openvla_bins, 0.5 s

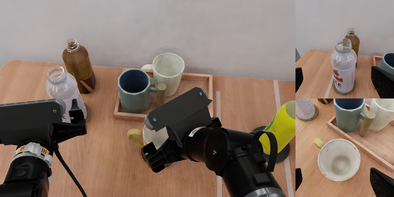R 47 82 611, -31 5 95, 84 -45 29, 98. L -196 20 578, -11 -54 83, 99 -11 7, 99. Camera 703, 0 -54 -84

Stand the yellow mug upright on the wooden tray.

115 131 172 128 128 128 255 128 128 128 128 128 128 255
